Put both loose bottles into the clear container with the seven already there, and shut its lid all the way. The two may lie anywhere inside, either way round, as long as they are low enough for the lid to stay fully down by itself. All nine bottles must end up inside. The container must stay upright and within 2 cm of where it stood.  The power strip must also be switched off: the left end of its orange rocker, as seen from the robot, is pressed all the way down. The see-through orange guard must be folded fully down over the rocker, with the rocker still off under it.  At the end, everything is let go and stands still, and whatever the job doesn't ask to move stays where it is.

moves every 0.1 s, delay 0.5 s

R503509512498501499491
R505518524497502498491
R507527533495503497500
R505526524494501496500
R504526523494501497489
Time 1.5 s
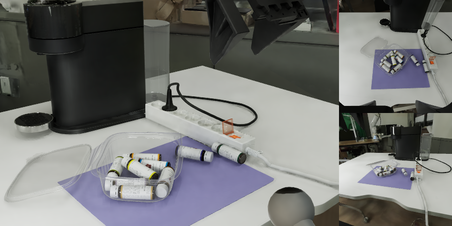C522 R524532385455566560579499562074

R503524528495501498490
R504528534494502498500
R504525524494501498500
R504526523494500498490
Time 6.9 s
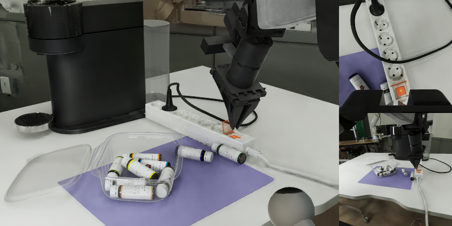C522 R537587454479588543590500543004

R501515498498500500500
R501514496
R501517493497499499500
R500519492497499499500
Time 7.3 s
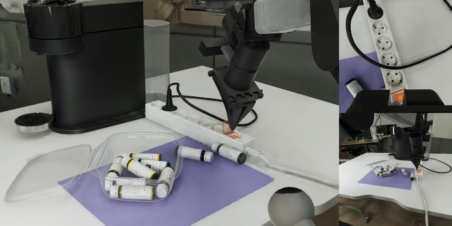C522 R536590457479587544590500543000

R500521490496499499500
R500521488495500499500
R499517490496500499500
R500516491497500499500
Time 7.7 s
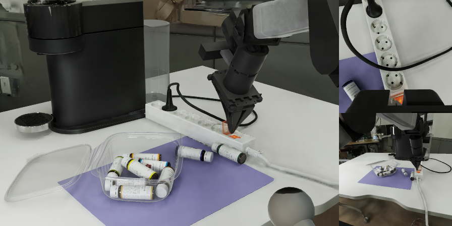C522 R536592457479587545590500543000

R500516492497500499500
R501515491496500499500
R501513492496500499500
R500512492497500499500
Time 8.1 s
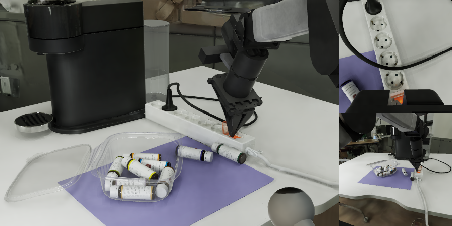C522 R536594457479587544590500543000

R500512492497500499500
R501512492497500499500
R503491496501500501500
R505469500506500503500
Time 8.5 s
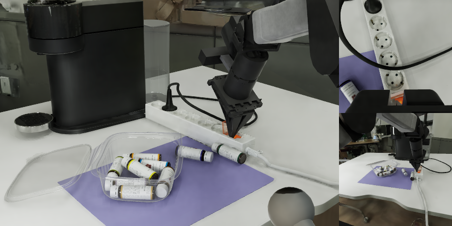C522 R536594457479587544590500543000

R504448500511500506500
R503427502517500509500
R500421513521500511500
R496424521521500511500
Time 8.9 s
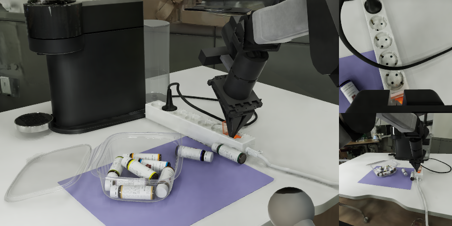C522 R536594457479587545590500543000

R491451524517499509500
R487481522512499508500
R489505514506499506500
R492520506501499504500
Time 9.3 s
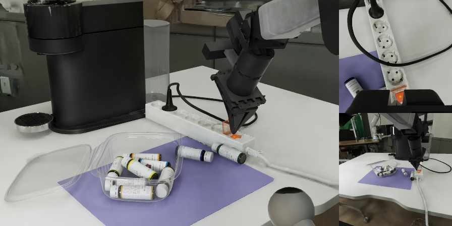C522 R537588456476582551590499543000

R495532499496499502500
R496535495495499501500
R496529495497499501500
R497521496
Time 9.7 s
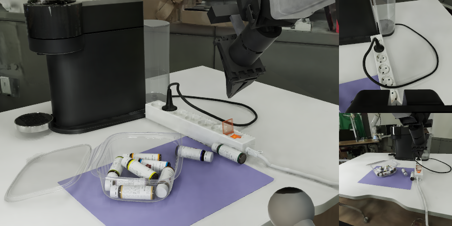C522 R534573466469567568590497543000

R497516497
R497515497
R497516497497499501500
R497518496497499501500
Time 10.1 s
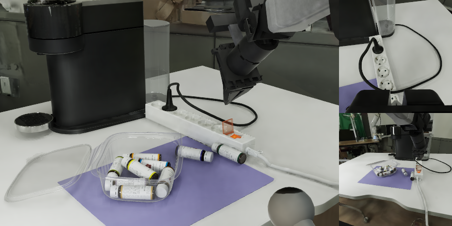C522 R534580468469566568590498543000

R497517497
R497512497
R497509497
R497507496
